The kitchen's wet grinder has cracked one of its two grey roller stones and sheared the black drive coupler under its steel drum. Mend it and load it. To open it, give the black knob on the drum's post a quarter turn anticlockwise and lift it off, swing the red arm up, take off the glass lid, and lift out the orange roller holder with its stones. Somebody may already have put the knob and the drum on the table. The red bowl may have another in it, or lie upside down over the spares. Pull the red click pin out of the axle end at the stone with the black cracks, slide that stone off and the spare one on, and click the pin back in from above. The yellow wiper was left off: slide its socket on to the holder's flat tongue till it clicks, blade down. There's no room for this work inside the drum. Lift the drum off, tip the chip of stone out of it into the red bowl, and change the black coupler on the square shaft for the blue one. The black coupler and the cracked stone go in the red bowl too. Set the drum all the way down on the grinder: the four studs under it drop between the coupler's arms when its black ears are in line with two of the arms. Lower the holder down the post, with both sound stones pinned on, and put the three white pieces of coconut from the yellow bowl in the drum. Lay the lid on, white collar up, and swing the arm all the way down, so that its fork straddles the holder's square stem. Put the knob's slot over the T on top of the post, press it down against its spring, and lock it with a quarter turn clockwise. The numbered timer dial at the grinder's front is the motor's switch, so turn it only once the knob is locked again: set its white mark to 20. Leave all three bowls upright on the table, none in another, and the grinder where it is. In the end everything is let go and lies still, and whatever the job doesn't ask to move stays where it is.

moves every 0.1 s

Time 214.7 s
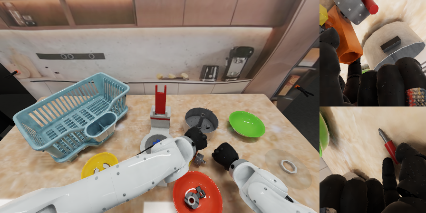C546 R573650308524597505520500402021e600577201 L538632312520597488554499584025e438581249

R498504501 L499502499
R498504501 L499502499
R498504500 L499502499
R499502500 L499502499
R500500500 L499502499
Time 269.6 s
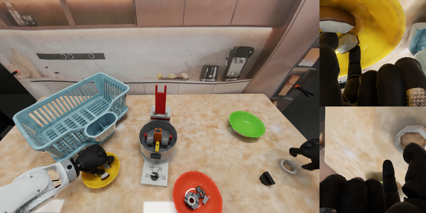C546 R645635302500600500508500400035e622539210 L442646302529595489538499592028e382561214

L501504499
L500500500
hold
hold
hold
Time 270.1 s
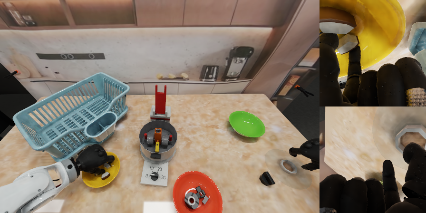C546 R645635302500600500508500400035e622539210 L443646302529595489538499592028e383561214

hold
L500500500500500500472
L500500500500500500472
L500500500500500500487
L500500500500500500487
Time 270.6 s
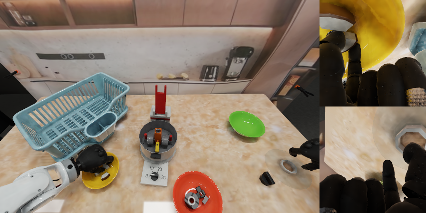C546 R645635302500600500508500400035e622539210 L443646302529595489538499592016e382561214

L500500500501500500487
hold
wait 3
L500488500
L500475500
L500468502
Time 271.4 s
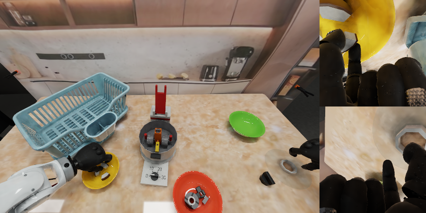C546 R645635302500600500508500400035e622539210 L442640302529595489538499592016e380557213

L501468501
L511461499500502499490
L520453498500504499490
L532452498501507499490
L538456498501509499490
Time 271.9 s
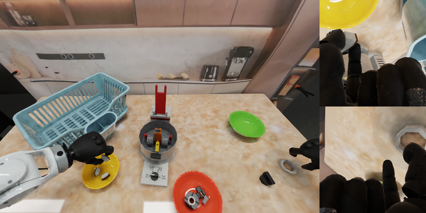C546 R645635302500600500508500400035e622539210 L451620300528595486544500590016e377550214

L542462505501510499490
L544465515501509498490
L538475521501508498490
L530484525502506499490
L525491526501505499490
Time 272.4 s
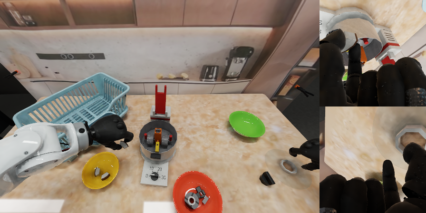C546 R645635302500600500508500400035e622539210 L468608307527595483556498583016e383559223

L516495516500503499490
L514498518500503500490
L519500524500504500490
L523498529500504499490
L513499518
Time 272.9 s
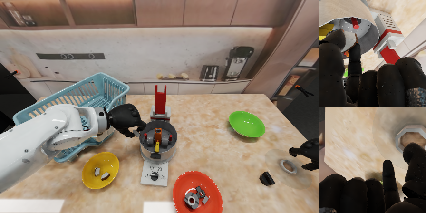C546 R645635302500600500508500400035e622539210 L479606318527594481562498578016e393566235

L513500519500503500490
L518501525500505500490
L523500530500505499490
L513500519
L513503518500502500490
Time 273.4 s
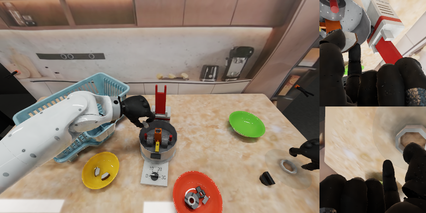C546 R645635302500600500508500400035e622539210 L487606328527594480567497574016e403568245

L518505524500504500490
L523505528500506499490
L512504519
L504517509499501500490
L503530505500503500490
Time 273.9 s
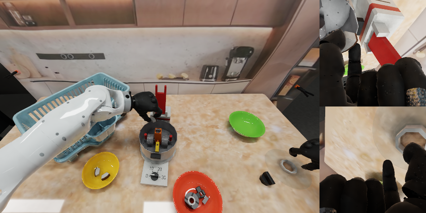C546 R645635302500600500508500400035e622539210 L494610338526594479571496570016e413567254

L504529502499503500490
L501525501
L500522501
L500522500
L501513500
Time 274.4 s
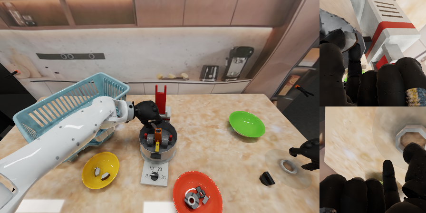C546 R645635302500600500508500400035e622539210 L495623339525594478573496568016e417569255

L501510500
L502510500
L501511499
L501510499
L501508500
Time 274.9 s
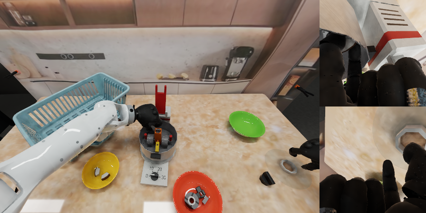C546 R645635302500600500508500400035e622539210 L494628339525594477573497568016e419570255

L502508500
L502508500
L501507500
L501504500
L501502500
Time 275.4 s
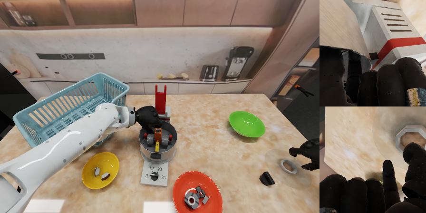C546 R645635302500600500508500400035e622539210 L494631339525594477573497568016e420570255

hold
hold
hold
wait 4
L501500500500500500516
L501500500500500500516
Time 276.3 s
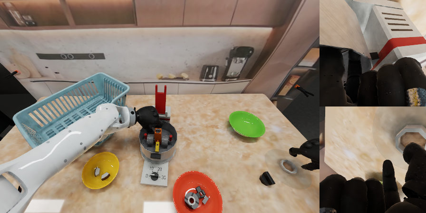C546 R645635302500600500508500400035e622539210 L495631339525594477573497568016e421570255

L500500500500500500512
hold
hold
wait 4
L500482500
L500465500
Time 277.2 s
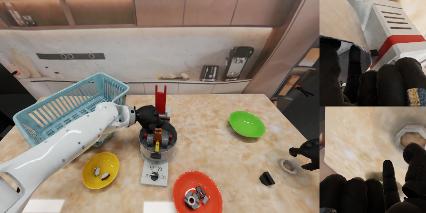C546 R645635302500600500508500400035e622539210 L495630338525594476573498568024e420570255

L501454501
L501453501
L493463493500494500500
L485472485500487500500
L480489478499484500500
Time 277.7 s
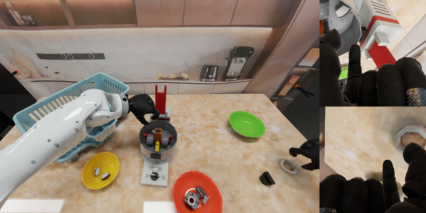C546 R645635302500600500508500400035e622539210 L490611335527594480563499578024e409569249

L480498476498484500500
L480503475497483500500
L480502475498483500500
L480503475498483500500
L479504476498483500500
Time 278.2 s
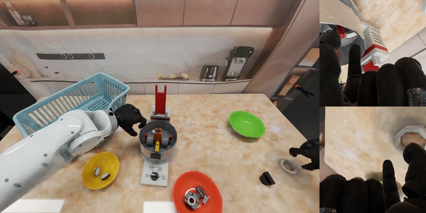C546 R645635302500600500508500400035e622539210 L478613324533593486534503594024e398572234

L479505476498483500500
L479505477498482500500
L480506477498482501500
L480507477498483501500
L480508477497483500500
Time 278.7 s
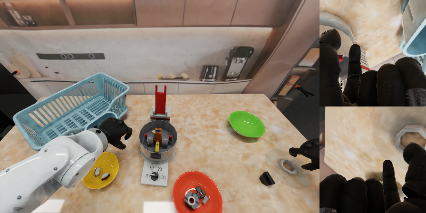C546 R645635302500600500508500400035e622539210 L466617313535593494500507600024e393572222

L479509478497482500500
L480510478498483500500
L480511478498483500500
L479512478497482501500e501505481
L480512479497482501500e503507481
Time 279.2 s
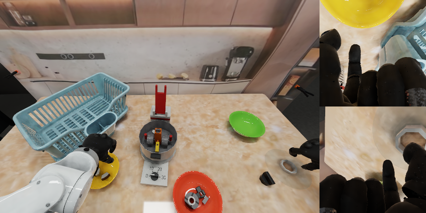C546 R645635302500600500508500400035e622539210 L455622303534594501470510595024e391573214

L483512479498482499500
L484511481498485499500
L490507487498490500500
L493508493499493500500e513513482
L496512494499495499500e517517478
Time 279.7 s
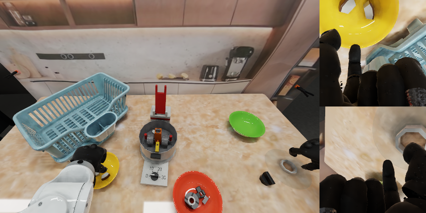C546 R645635302500600500508500400035e622539210 L448627296533594507448512585024e394576207

L494514493498495499500
L495510497500497500500
L497507498500497500500e514511486
L497507497e517513483
L497507496499497500500
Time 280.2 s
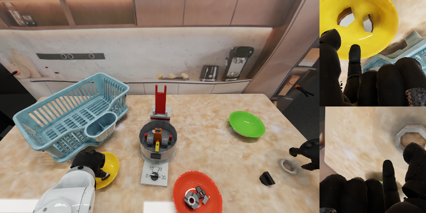C546 R645635302500600500508500400035e622539210 L445632293533594508443513581024e400581199

L496506498500497500500
L498506498499497500500e513508489
L498504498e515509487
L500502499
hold
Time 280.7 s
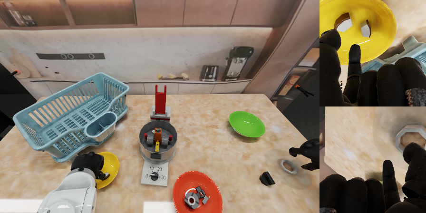C546 R645635302500600500508500400035e622539210 L444634293532594508440514579025e405584195

hold
hold
L500503500500501500500
L500506500
L501508499500501499500
L501508499e510504491
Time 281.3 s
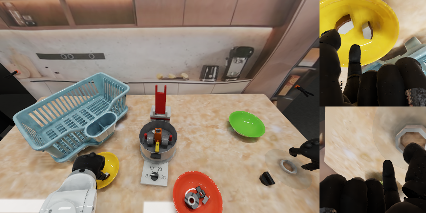C546 R645635302500600500508500400035e622539210 L445637293533594508442514580025e405584194

L500508499500501500500e511505490
L500508499
L500507500500501500500
L501507500
L501508499500502500500
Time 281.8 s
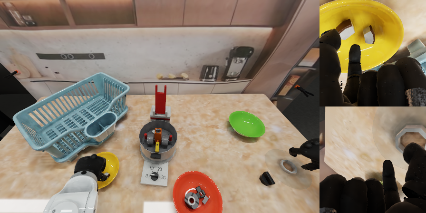C546 R645635302500600500508500400036e622539210 L445640293533594508443513581025e408585192

L502506499
L501506499e506503496
L501507500e508503496
L499508499
L499508499
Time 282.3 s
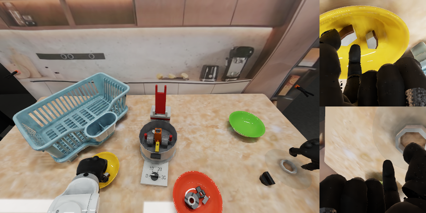C546 R645635302500600500508500400036e622539210 L445643293533594507444513582025e410586191

L500508499
L501508500
L501508500
L502505500
L502502499
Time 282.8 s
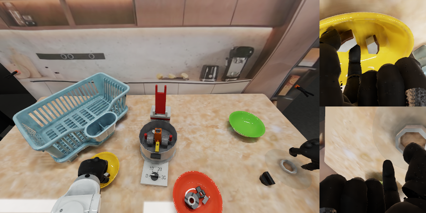C546 R645635302500600500508500400036e622539210 L445646293533594508444513582025e411587191

L502502498
L502502498
L502502498
L501501498
L501501499
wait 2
L500501499499500500473
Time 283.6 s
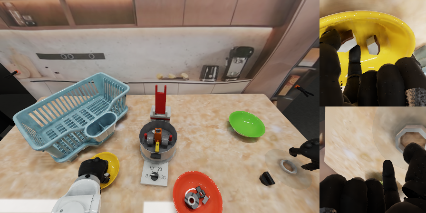C546 R645635302500600500508500400036e622539210 L445646293533594508444513582025e411587191

L500501499499500500473
L500499501500500500487
L500499501500500500487
L500500501500500500487
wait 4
L500487500
L500475500
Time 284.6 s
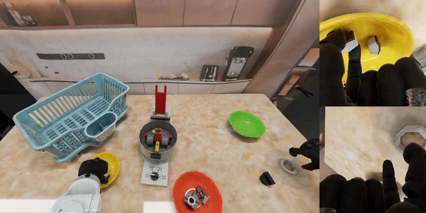C546 R645635302500600500508500400036e622539210 L445644292533594505444515581016e410586191

L499467502
L498466502
L505461508503507500490
L513457514504513500490
L517463517504517500490
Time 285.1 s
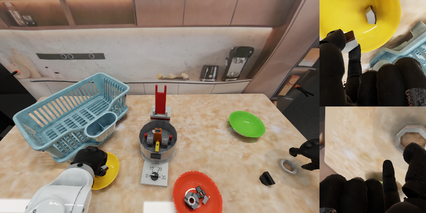C546 R645635302500600500508500400036e622539210 L449627294534594503455514588016e405584195

L518471517504519500490
L517475518504518500490
L517475518504518500490
L518476518504519501490
L518477518504519501490
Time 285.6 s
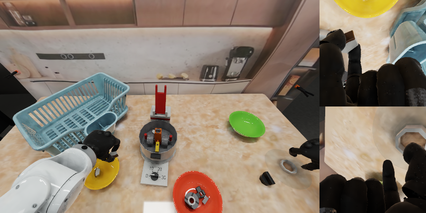C546 R645635302500600500508500400036e622539210 L460615302534594495489509599016e400582205

L519480519504519500490
L519482519504519500490
L520485519503518500490
L521487520503518500490
L522489521503519500490
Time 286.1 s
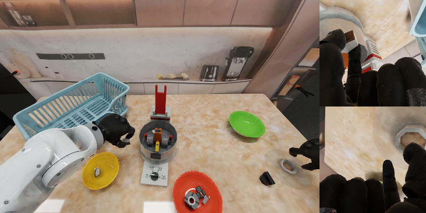C546 R645635302500600500508500400036e622539210 L472608311532594487525504597016e401580218

L523490521503518500490
L524492522503518500490
L525494522503519500490
L525496523503518500490
L526497523503518500490
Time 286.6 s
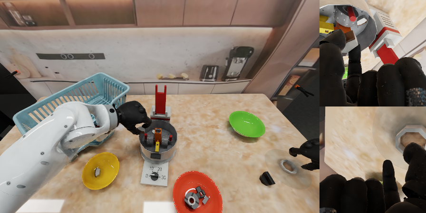C546 R645635302500600500508500400036e622539210 L484605320527595482555500584016e406579233

L526499523503518500490
L525501524503518500490
L525502523502518500490
L524502522502518500490
L522505521502519501490
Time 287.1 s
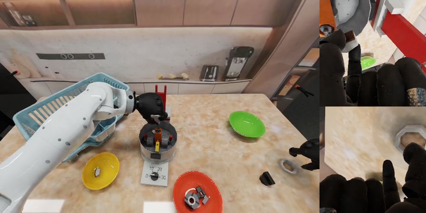C546 R645635302500600500508500400036e622539210 L500606332520596478583496556016e419572252

L520508520502518501490e520467539
L511520513502516500490e514468531
L500533508502514502490
L497526503500507502490
L498520503
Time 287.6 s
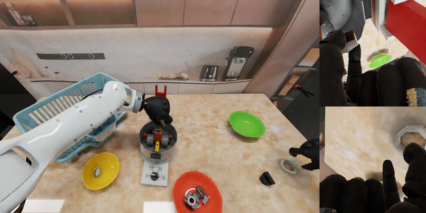C546 R645635302500600500508500400036e622539210 L504616336514596476593495535016e427562264

L499521503
L500523500500501500490e507495505
L499514500e503493505
L498511502
L500510502
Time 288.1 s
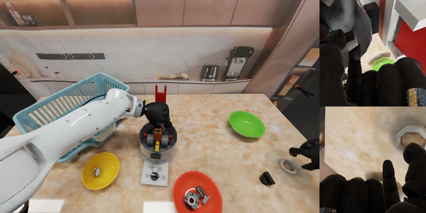C546 R645635302500600500508500400036e622539210 L504624336514596476594494534016e430561266

L500511501
L499509501
L500507500
L500507500
L501508500
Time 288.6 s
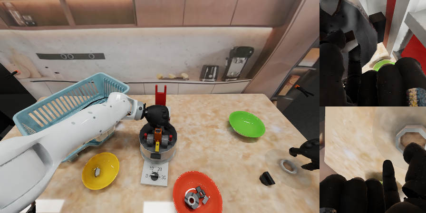C546 R645635302500600500508500400036e622539210 L504628336514596476594495535016e433561266

L500508500
L500505500
hold
hold
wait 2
L500500500501500500518
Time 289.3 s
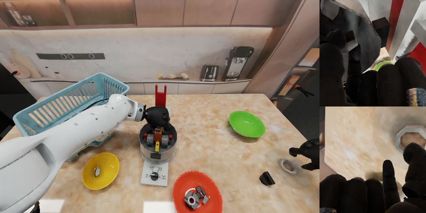C546 R645635302500600500508500400036e622539210 L504630336514596477594495534016e434561266

L500500500501500500518
L499500501500500500511
hold
hold
hold
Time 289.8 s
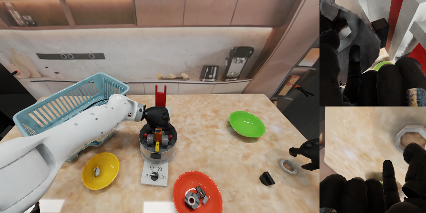C546 R645635302500600500508500400036e622539210 L504630336514596477594494535027e433561266

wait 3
L500482499
L500464499
L501454501
L503455501
L487462492502499501500
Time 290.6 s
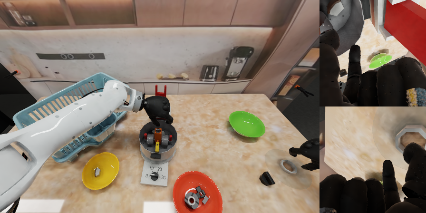C546 R645635302500600500508500400036e622539210 L504615336514596476594495535027e426559266

L471468483502497502500e450491485
L466482479502497502500e450489482
L470494479502498503500
L472499478501498502500
L482498487
